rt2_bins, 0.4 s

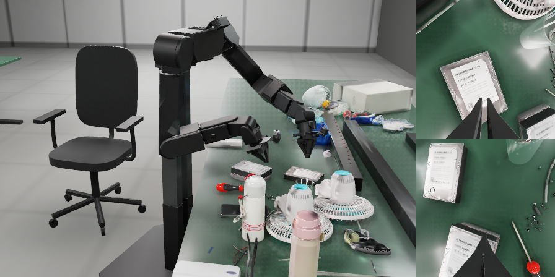R 422 -10 117, 39 26 -88, 9 -96 -25, 0. L 551 146 108, 24 -39 -89, -41 -87 27, 6. Base. Camera 976 -1624 828, -42 84 -34, 89 45 0

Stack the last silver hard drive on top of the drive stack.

0 151 159 126 138 128 127 255 124 153 126 117 128 152 255 128 128 128
